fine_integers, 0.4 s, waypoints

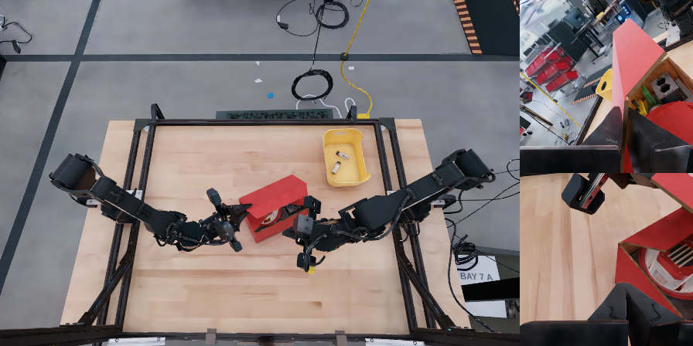R -106 -61 202, 12 74 -67, 99 -16 0, 0. L -35 44 209, 53 -84 -13, -68 -33 -65, 2. Camera -299 -2 1032, 41 2 -91, 0 -100 -2
-10609,-6053,20231,-18792,-15945,-8388,0,-3529,4399,20911,14418,-16895,19358,246

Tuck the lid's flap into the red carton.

-9414,-3510,20142,-18852,-15876,-8402,0,-5117,3607,18671,12667,-19675,21420,0
